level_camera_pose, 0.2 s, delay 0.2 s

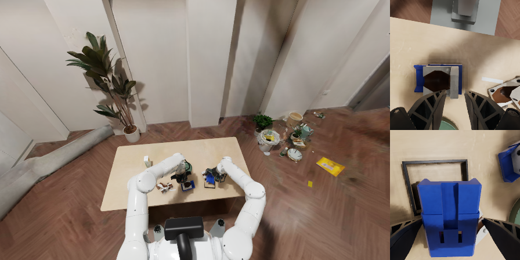R 127 1214 619, -38 92 9, -91 -39 15, 79. L -98 1155 544, 4 99 -10, -96 1 -28, 24. Camera 1257, 0 73 68, 100 0 0
R532804405462592509409461515079 L475789386504599490404501472024

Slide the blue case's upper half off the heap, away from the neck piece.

R531804405
